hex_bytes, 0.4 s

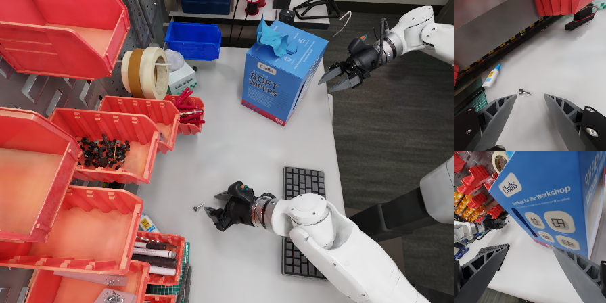R 319 603 540, -84 41 -36, -11 52 84, 78. L -42 691 187, -74 60 31, 59 34 74, 47. Camera 731, 0 89 46, 100 0 0

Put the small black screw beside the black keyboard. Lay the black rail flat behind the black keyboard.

9B7B9E5474D1A196B20057D37C083C9A986F4EB632
